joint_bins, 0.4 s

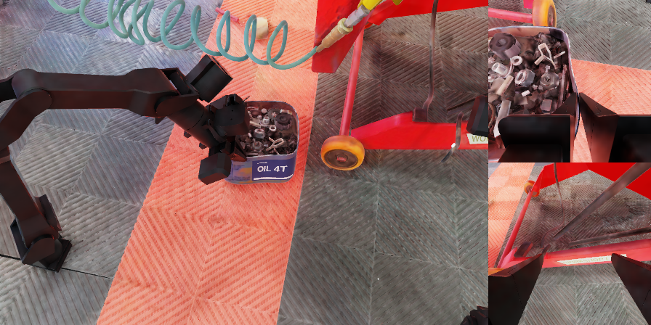R joints 1 68 65 -39 0 1, 347 -394 257, 76 1 -65, 1 -100 -1, 86. L joints -44 97 67 -28 22 29, 253 65 119, 9 -61 -78, -99 -17 1, 2. Camera -200 -50 790, 54 13 -83, 24 -97 0

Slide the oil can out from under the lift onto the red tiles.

128 128 128 128 128 128 255 124 123 123 128 128 128 0
